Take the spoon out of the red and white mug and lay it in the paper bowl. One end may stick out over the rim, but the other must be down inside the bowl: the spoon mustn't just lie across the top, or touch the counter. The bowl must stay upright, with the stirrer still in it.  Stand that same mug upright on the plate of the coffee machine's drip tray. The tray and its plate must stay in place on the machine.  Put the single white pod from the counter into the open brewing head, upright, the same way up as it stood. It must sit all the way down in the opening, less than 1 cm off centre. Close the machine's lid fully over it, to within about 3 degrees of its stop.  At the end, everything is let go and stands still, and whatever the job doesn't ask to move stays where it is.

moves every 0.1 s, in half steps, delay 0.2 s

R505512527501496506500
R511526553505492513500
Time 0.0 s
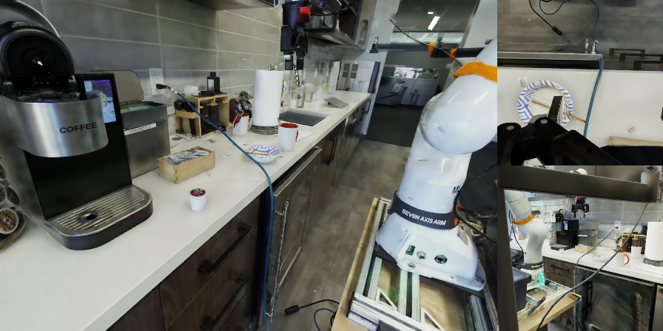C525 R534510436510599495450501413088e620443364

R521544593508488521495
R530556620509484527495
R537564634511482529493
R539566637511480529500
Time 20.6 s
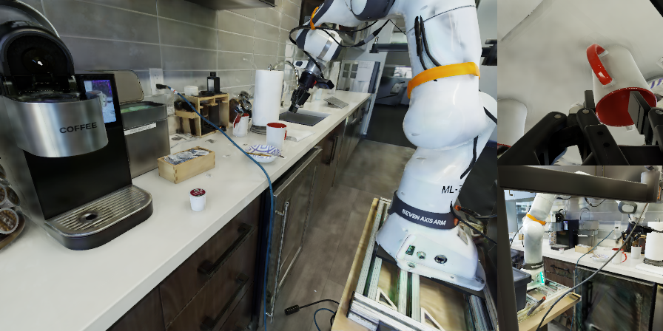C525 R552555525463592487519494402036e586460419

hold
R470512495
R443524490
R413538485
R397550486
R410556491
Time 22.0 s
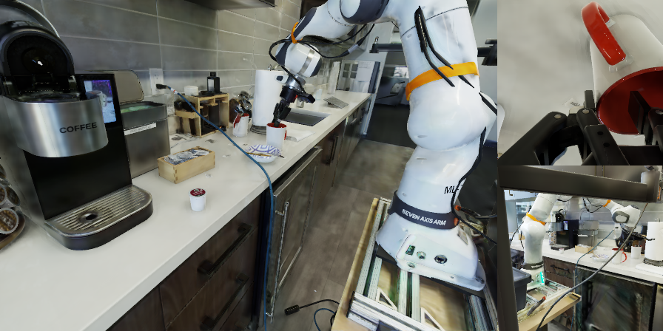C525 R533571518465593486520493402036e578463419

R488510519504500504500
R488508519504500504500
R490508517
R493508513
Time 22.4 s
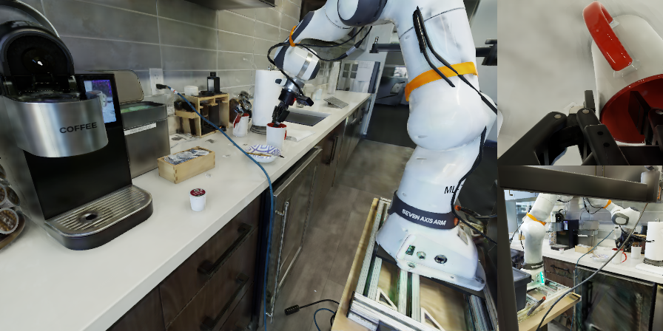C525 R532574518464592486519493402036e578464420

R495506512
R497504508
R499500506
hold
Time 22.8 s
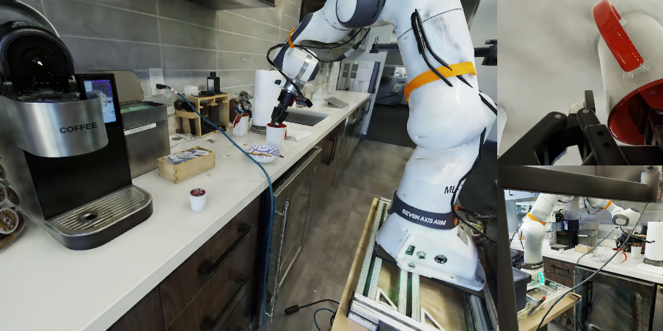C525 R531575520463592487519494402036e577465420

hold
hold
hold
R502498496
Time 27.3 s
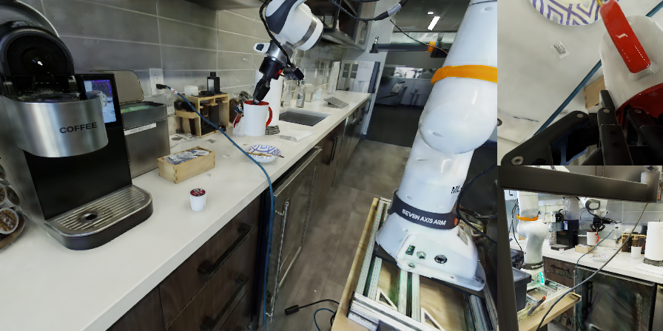C525 R504543467462592490512495401008e598443384

R441504365500512500492
R439506369500512500492
R437508371500514498492
R435510371500514498493
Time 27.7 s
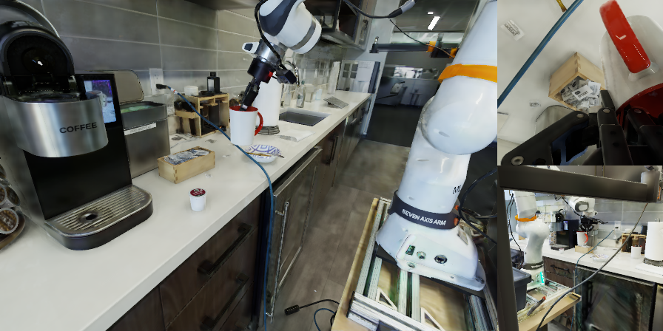C525 R494545445461592491509494401008e602442377

R432510373500514500493
R428512374500512500493
R428512376500512500492
R424514376500512500493
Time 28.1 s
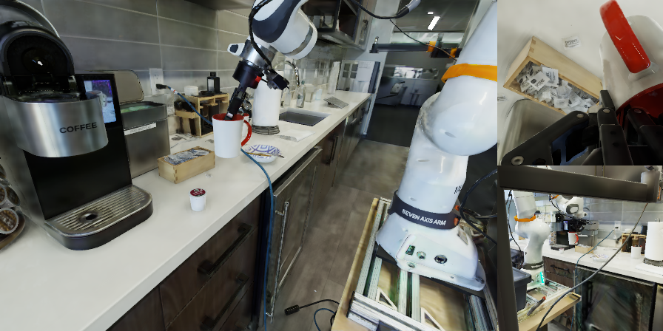C525 R484547424461592493505495400008e603442373

R420516377500514500493
R416522377498514500493
R412524377498512500493
R416524391498512500493
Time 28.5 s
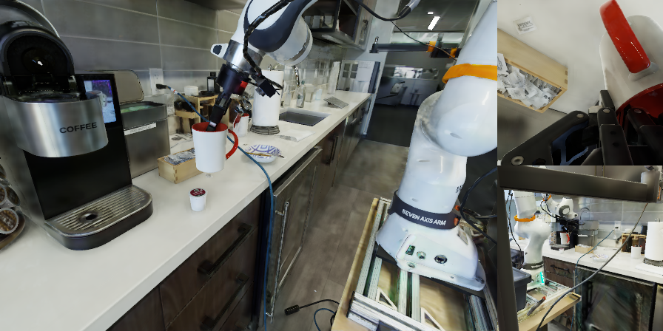C525 R475549403461592496501496400008e601442370

R417518405496510500493
R433510443496510502492
R446502475496508502493
R460498496496506502492
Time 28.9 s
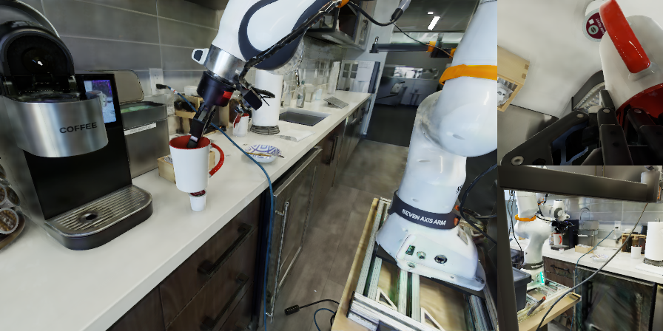C525 R467553385461592498498497400008e596443370

R467496505496506500492
R470494503496504500492
R472494503
R476498504
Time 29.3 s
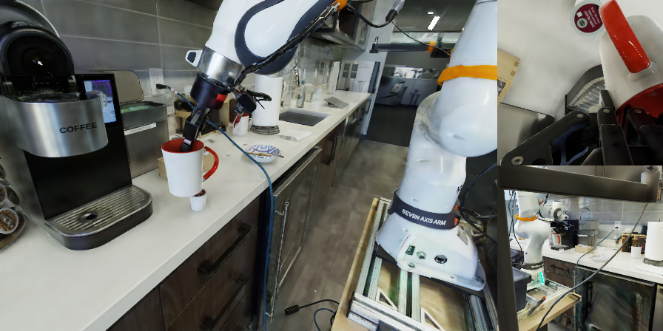C525 R465553383461592498497496400008e593443370

R484500502
R492502501
hold
R505500494
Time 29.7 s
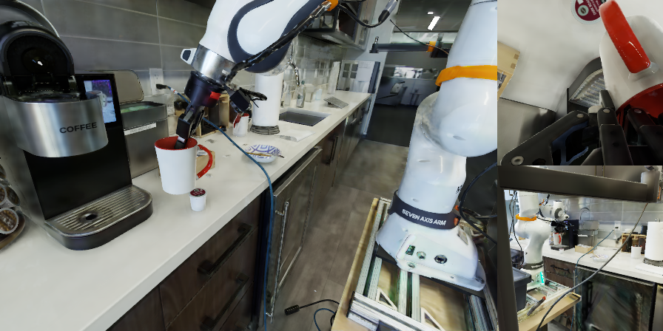C525 R461553384460592498495495400008e591443372

R507498495
R506498497
R506496499
R506496501
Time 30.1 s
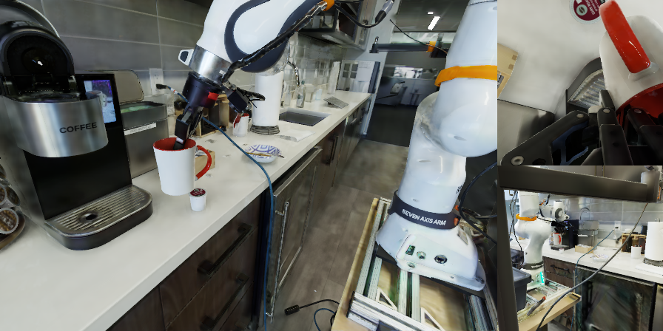C525 R461553384461592497495494400008e590444372

R506496501
R506496501
R506496501
R506498501
R504500500
R504502500
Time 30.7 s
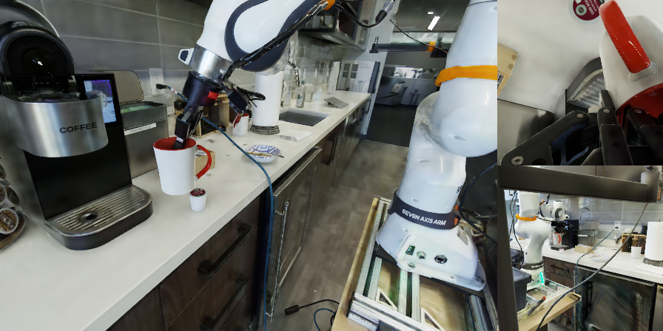C525 R461553383461592497495495400008e590443372

R504504500
R504504500
hold
hold
hold
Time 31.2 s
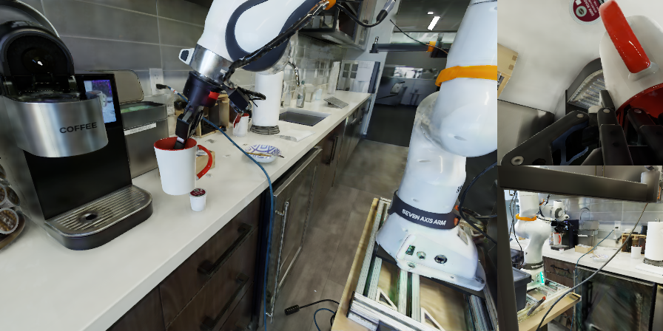C525 R461553383462592497495495400008e590443372

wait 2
R472504501
R445510503
R415516504
R389522503
R377528504
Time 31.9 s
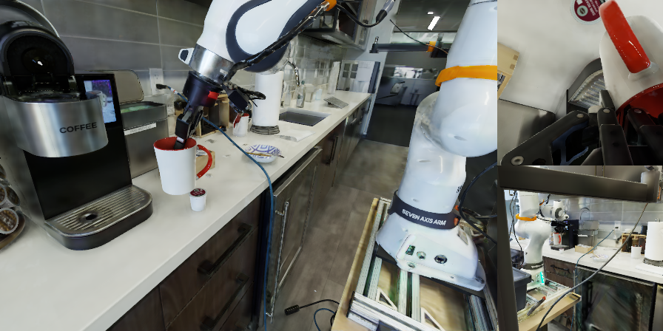C525 R460553384462592498495496400008e589444372

R369534503
R373536503
R385534503
R405534501
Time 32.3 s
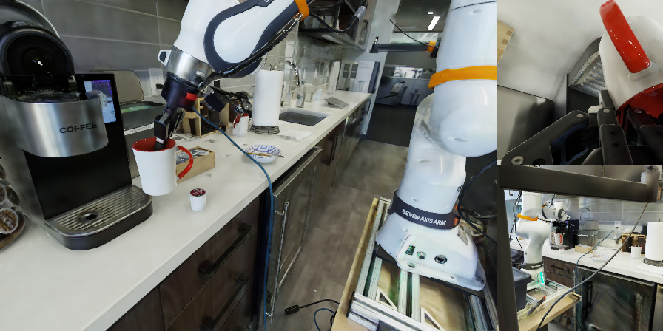C525 R448555384461592499495496400008e579447377

R422534500
R438532500
R448532499
R460524500
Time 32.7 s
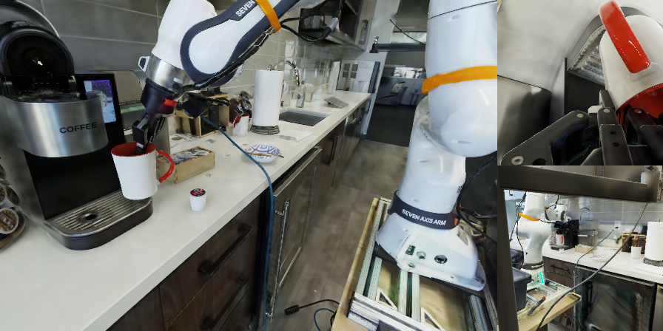C525 R437558385460592498495495400008e569452381

R466524499
R470522499
R470522499
R470524499
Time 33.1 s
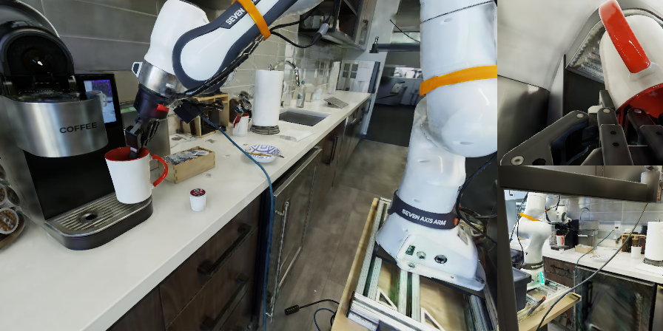C525 R433561385461592497495495400008e565454382

R470526499
R470528501
R472524499
R472518499
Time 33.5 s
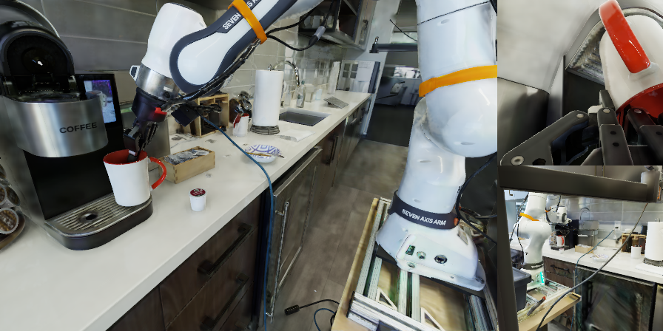C525 R432563385461592497495495400008e563455382

R474512499
R476510500
R478510500
R478510500
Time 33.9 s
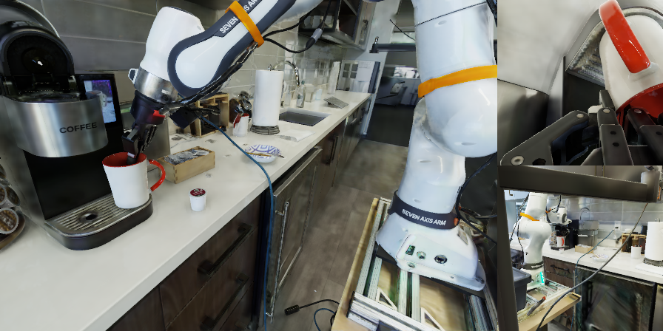C525 R432565385462592497495495400008e562456383

R480510498
R486510499
R494510499
R500508500
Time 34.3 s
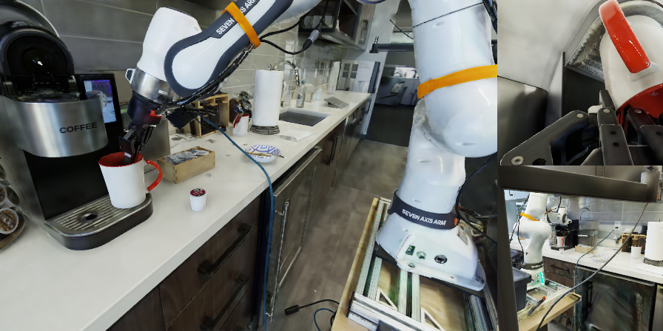C525 R429565385461592497495495400008e560457383

R504508500
R506508499
R506508499
R506508499
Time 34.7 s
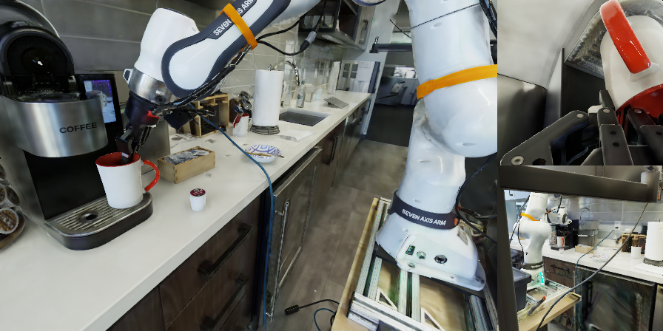C525 R428565385461592497495495400008e559458383

R506508499
R506508499
R506508499
R506508499
R506508499
R506508499500500500522
R506508499500500500523
R506508499500500500521
R502496502500502502513
R498486504
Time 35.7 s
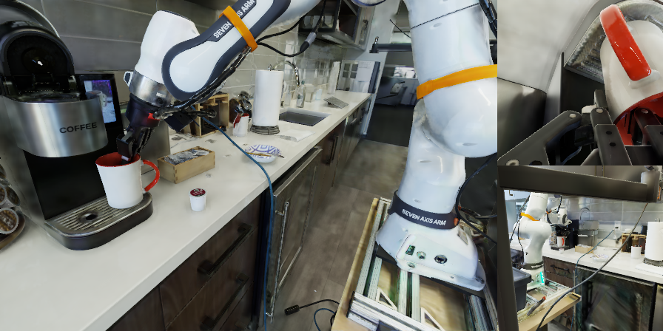C525 R429567385462592497495495400022e559458383

R498482504
R500484502
R502486500
R504490500
